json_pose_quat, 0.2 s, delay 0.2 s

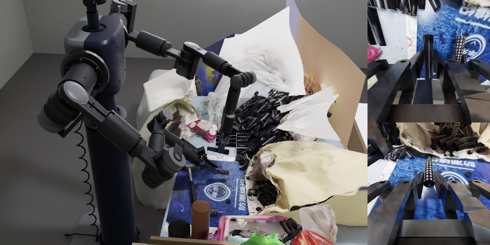R 480 -74 61, 75 9 -66, 13 -99 2, 21. L 504 18 104, -14 -3 -99, 14 -99 1, 19. Camera 502 -1497 1273, -9 82 -56, 99 11 0
{"right": {"position": [0.480, -0.074, 0.061], "rotation": [0.020, -0.908, -0.062, -0.415], "gripper": 0.021}, "left": {"position": [0.504, 0.018, 0.104], "rotation": [0.010, 0.995, 0.069, -0.069], "gripper": 0.019}}

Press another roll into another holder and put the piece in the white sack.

{"right": {"position": [0.459, 0.005, 0.060], "rotation": [0.029, -0.918, -0.067, -0.390], "gripper": 0.017}, "left": {"position": [0.505, 0.021, 0.105], "rotation": [0.006, 0.996, 0.071, -0.061], "gripper": 0.016}}
